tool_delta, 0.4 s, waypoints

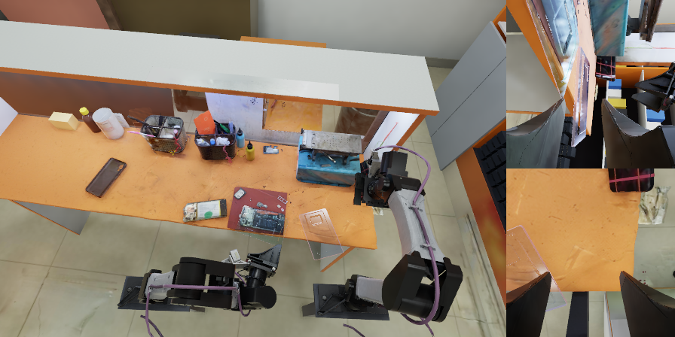R 369 823 354, 5 91 40, 99 0 -13, 65. L 72 916 221, 28 11 95, 13 -99 8, 34. Camera 955, -1 86 51, 100 1 0

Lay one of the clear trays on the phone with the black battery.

R500500500500500500499 L479539497512471530506
